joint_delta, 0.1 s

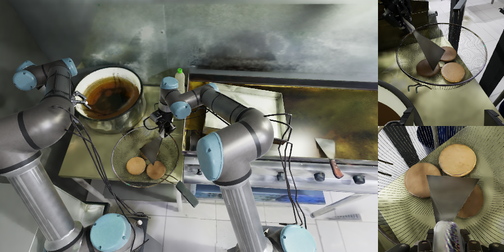R joints 119 -45 77 -112 -75 68, 502 209 164, -26 15 -96, 63 77 -5, 35. L joints 117 -49 70 -75 -115 -32, 514 590 269, -27 -61 -74, -92 39 0, 87. Camera -82 42 1213, 52 3 -86, 6 -100 0

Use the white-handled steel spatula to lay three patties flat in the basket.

R494445458595497495465 L500500500500500500501
